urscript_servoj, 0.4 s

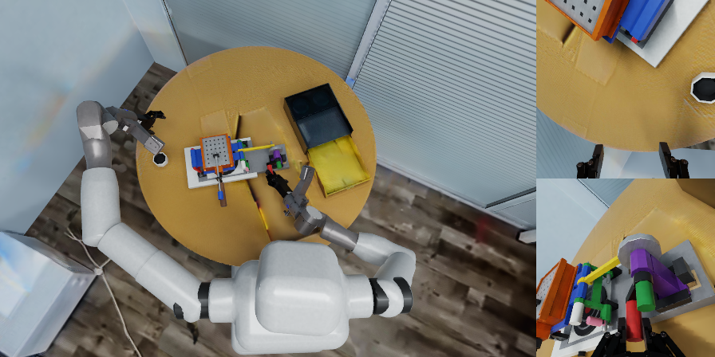R joints 21 32 -66 -109 79 -13 -38, 440 32 70, 80 48 -36, 11 -71 -70, 19. L joints -97 53 100 -42 2 -56 -58, 587 440 206, 36 -27 -89, -62 65 -44, 65. Camera 38 52 1227, 31 -1 -95, -2 -100 0
servoj([0.3590, 0.5625, -1.1518, -1.9059, 1.3734, -0.2321, -0.6675]) # right
rq_move(186) # right
servoj([-1.6998, 0.9165, 1.7402, -0.7399, 0.0266, -0.9806, -1.0057]) # left
rq_move(19) # left

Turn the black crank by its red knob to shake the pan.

servoj([0.3781, 0.5543, -1.1190, -1.9894, 1.3864, -0.1817, -0.7511]) # right
rq_move(210) # right
